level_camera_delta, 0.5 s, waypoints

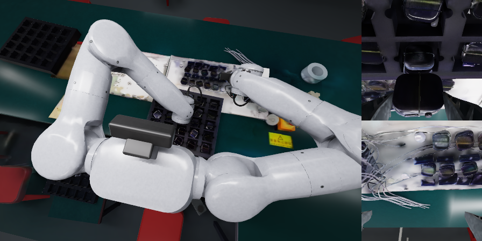R 258 615 395, 14 81 57, -97 0 24, 82. L 42 726 347, 15 80 58, -97 0 24, 44. Camera 864, 0 96 28, 100 0 0

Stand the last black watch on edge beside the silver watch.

R500500500500500500501 L501523502500500500456
